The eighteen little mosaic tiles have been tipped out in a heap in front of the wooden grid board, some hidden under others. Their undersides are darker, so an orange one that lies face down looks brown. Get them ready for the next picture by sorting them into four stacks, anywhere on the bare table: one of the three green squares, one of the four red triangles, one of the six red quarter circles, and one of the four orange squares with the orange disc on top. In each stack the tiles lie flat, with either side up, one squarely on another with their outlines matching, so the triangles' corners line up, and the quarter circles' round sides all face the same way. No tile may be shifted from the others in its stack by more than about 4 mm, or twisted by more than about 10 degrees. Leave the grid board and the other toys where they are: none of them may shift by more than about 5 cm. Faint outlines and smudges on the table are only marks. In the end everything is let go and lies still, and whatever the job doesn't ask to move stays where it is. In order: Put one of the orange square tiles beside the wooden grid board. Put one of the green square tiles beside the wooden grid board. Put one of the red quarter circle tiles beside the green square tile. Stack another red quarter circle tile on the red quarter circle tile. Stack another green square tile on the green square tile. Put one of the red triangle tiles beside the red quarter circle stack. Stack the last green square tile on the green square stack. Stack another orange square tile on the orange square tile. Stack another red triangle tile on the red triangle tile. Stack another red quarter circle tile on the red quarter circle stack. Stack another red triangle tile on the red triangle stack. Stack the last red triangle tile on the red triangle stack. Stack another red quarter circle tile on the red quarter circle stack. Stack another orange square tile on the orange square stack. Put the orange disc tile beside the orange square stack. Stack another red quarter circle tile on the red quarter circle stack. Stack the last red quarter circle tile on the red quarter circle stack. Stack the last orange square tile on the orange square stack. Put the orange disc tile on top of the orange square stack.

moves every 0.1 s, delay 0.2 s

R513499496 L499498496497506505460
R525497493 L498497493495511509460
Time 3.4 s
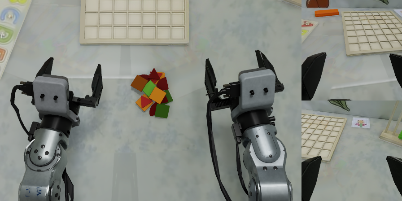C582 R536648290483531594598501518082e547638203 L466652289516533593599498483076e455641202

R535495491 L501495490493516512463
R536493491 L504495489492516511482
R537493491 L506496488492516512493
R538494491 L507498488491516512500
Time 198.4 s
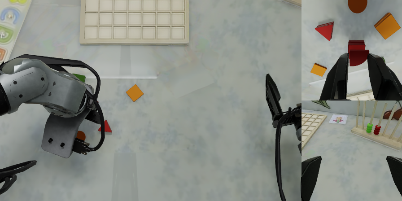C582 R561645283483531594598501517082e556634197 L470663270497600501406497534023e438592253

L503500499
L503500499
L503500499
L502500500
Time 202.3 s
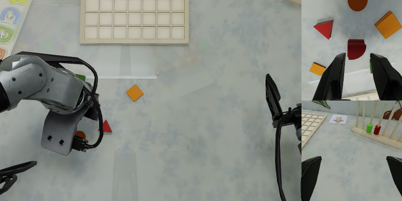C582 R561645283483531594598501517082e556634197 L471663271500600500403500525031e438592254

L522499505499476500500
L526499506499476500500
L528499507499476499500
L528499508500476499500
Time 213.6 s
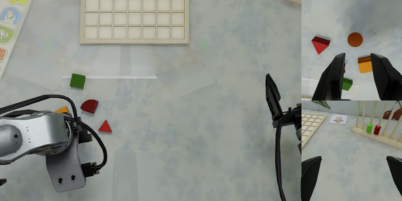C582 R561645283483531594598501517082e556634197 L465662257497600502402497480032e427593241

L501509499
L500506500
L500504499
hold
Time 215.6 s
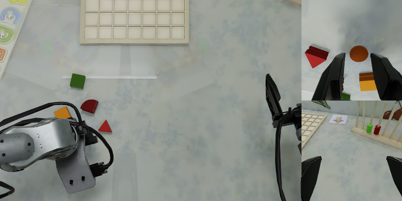C582 R561645283483531594598501517082e556634197 L466671256499600503404500470032e428598243

L499502501
hold
hold
L499500501500500500483
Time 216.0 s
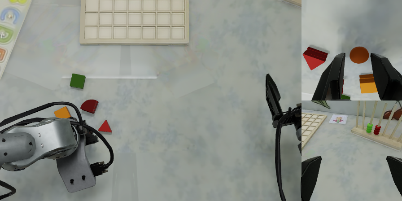C582 R561645283483531594598501517082e556634197 L466671256499600503404500470032e429598244

L499500501500500500483
L498500500500500501490
L498499500500499501492
L498499500500499501492
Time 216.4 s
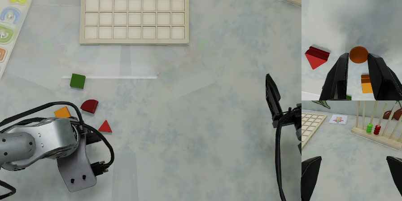C582 R561645283483531594598501517082e556634197 L467671256500600503404501470023e429598244

L498500500500500501492
hold
hold
L500492500
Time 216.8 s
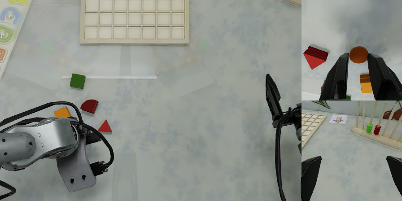C582 R561645283483531594598501517082e556634197 L466671256499600503405500470023e428597243

L500485500
L496475509
L491471517498501498490
L488479519498501498490
L491490514497501498490
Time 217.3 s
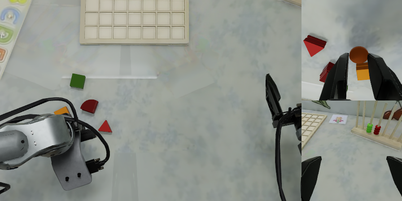C582 R561645283483531594598501517082e556634197 L463664260497600505405498469023e427594241

L494496511498501498490
L496496511
L498496511
L500497509
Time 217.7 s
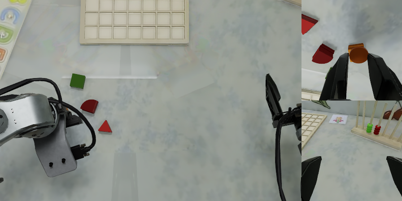C582 R561645283483531594598501517082e556634197 L458662264496600501405497470023e427591240

L502500507
L504504505
L504506505
L503505504
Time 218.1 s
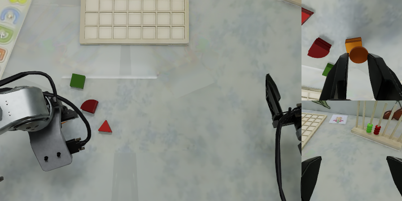C582 R561645283483531594598501517082e556634197 L458662265497600501405498470023e427591240

L502502503
L503500502
L503500502
L503500502
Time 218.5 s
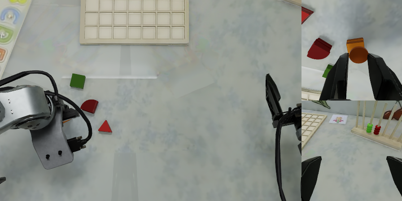C582 R561645283483531594598501517082e556634197 L458664266498600501405498470023e427592241

L503500502
L503500502
L502499502
L501499501
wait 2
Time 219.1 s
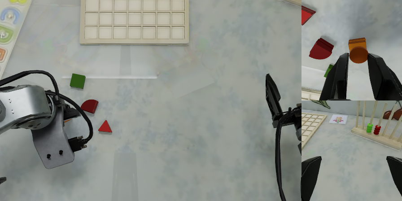C582 R561645283483531594598501517082e556634197 L458664266498600501405499470023e427592241

hold
L499503501
L499506501499501499490
L498508501
L499507500
L499507500
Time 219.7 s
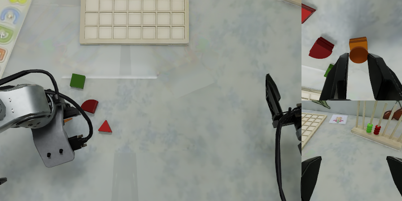C582 R561645283483531594598501517082e556634197 L458665267500600501404500471023e428593242

L499507500
L499505499
L499502499
hold
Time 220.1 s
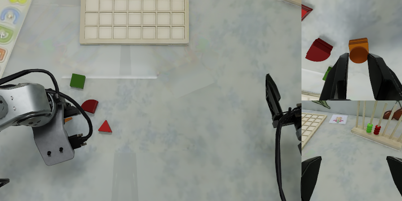C582 R561645283483531594598501517082e556634197 L458667267500600501404500471023e428593242

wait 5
L501500499
L501501499
hold
hold
hold
hold
L500500499500501500515
L500500499500501500515
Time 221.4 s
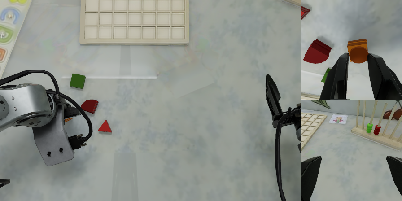C582 R561645283483531594598501517082e556634197 L458667267499600501404499471024e428594243

L500500499500501500511
hold
hold
hold
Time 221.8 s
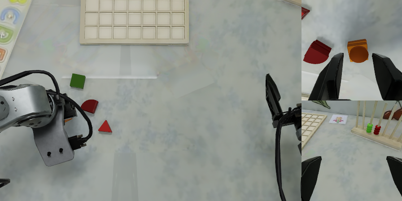C582 R561645283483531594598501517082e556634197 L458667267499600501404499472037e428593242

hold
L500490500
L500480500
L494464499
L489456497
L477460492
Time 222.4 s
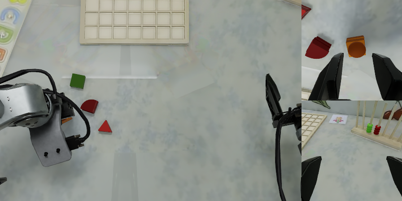C582 R561645283483531594598501517082e556634197 L457661267499600502404499472037e426591239

L470468489498501498500
L470480490497501499500
L476488494
L483494496
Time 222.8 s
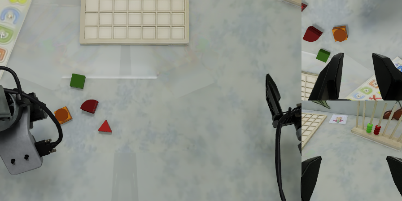C582 R561645283483531594598501517082e556634197 L447650264499600501404499471037e423586230

L485495498
L487495500
L491496501
L493497502
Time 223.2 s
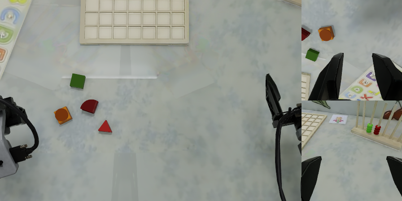C582 R561645283483531594598501517082e556634197 L441648262500600498404499472037e423586227

L493498502
L491498501
L490497501
L492498501
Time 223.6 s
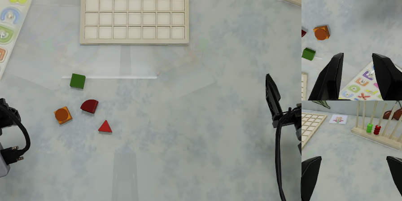C582 R561645283483531594598501517082e556634197 L439648261500600499404499472037e423586225

L495498502
L498498502
L499498502
L499498503
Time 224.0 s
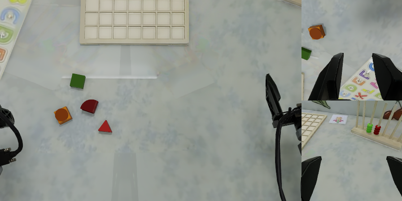C582 R561645283483531594598501517082e556634197 L437648261499600499404499472037e422586225

L500499503
L500499502
hold
hold
